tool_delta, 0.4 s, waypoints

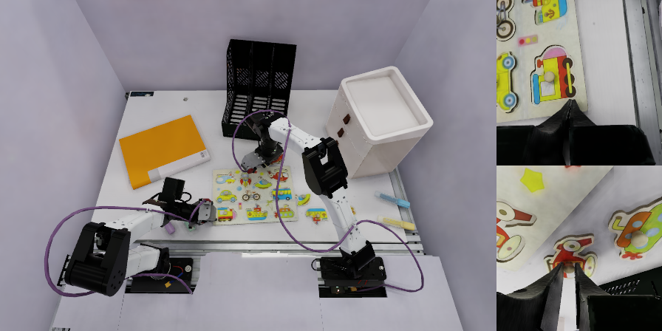R 85 941 584, 0 100 1, -66 -1 75, 12. L -133 932 331, 85 52 4, -4 14 -99, 0. Camera 957, -2 86 51, 100 2 0

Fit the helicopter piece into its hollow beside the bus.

R502495448500500506488 L487504498500493496500
